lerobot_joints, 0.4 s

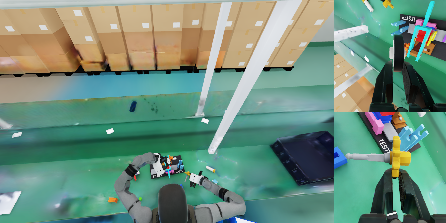R joints -22 -85 57 -19 34 -7 1, 253 -152 82, 60 54 -59, 80 -44 40, 7. L joints -91 59 -57 3 -4 -31 -68, 301 22 259, 22 -56 -80, -13 79 -60, 12. Camera -47 25 1129, 66 -4 -75, -7 -100 -1
{"right_j1.pos": -22.2, "right_j2.pos": -84.7, "right_j3.pos": 57.2, "right_j4.pos": -18.5, "right_j5.pos": 33.5, "right_j6.pos": -6.6, "right_j7.pos": 0.6, "right_grip.pos": 8, "left_j1.pos": -91.3, "left_j2.pos": 59.4, "left_j3.pos": -57.3, "left_j4.pos": 3.3, "left_j5.pos": -4.3, "left_j6.pos": -30.9, "left_j7.pos": -68.1, "left_grip.pos": 14}

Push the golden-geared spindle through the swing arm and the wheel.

{"right_j1.pos": -18.9, "right_j2.pos": -85.4, "right_j3.pos": 56.8, "right_j4.pos": -30.6, "right_j5.pos": 46.5, "right_j6.pos": 5.8, "right_j7.pos": -18.8, "right_grip.pos": 0, "left_j1.pos": -91.3, "left_j2.pos": 59.4, "left_j3.pos": -57.3, "left_j4.pos": 3.3, "left_j5.pos": -4.3, "left_j6.pos": -30.9, "left_j7.pos": -68.1, "left_grip.pos": 0}
